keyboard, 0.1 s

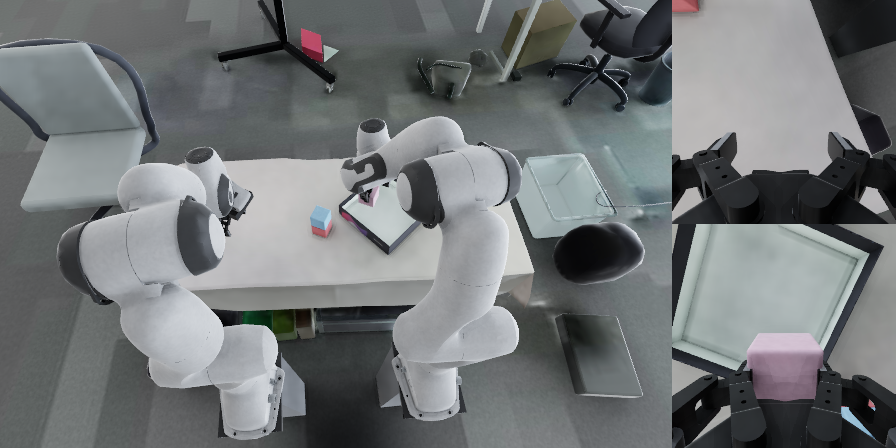R 94 1042 737, 3 100 1, -41 3 -91, 47. L -352 993 590, 1 100 -1, -40 0 -92, 85. Camera 1209, -2 86 51, 100 2 0

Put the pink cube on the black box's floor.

R> d13 f10 w4 x40 L> x1
